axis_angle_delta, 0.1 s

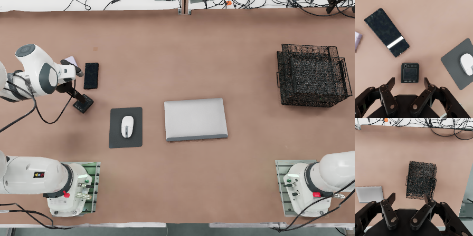R 554 -545 424, -5 -1 -100, 1 -100 1, 88. L 388 536 68, -7 -8 -99, -57 -82 10, 88. Camera -48 35 1022, 32 1 -95, -1 -100 -1

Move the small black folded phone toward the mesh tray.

left position: -0.1 -0.2 -1.1; rotation: -0.41 -0.59 -0.70 1.2
